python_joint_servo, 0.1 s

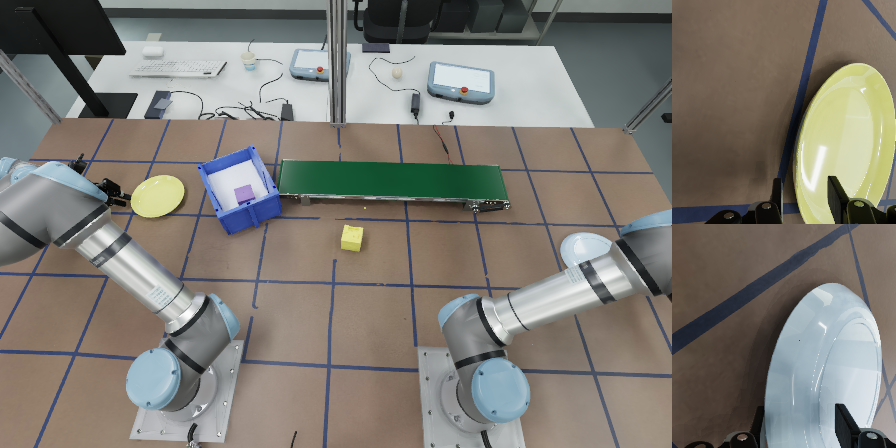R joints 14 -44 71 -83 -63 125, 393 -899 37, 34 58 -74, 37 64 67, 50. L joints -34 -134 -75 -88 57 43, 581 731 43, 22 -61 -76, 26 -71 65, 36. Camera -93 -31 1028, 52 2 -85, 3 -100 -1
right.servo_j([0.246, -0.770, 1.233, -1.449, -1.091, 2.185])
right.gripper.move(0.050)
left.servo_j([-0.602, -2.334, -1.303, -1.536, 1.001, 0.748])
left.gripper.move(0.036)

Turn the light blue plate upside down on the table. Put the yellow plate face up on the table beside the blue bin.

right.servo_j([0.230, -0.747, 1.182, -1.412, -1.101, 2.170])
left.servo_j([-0.601, -2.318, -1.286, -1.561, 1.006, 0.748])
left.gripper.move(0.042)
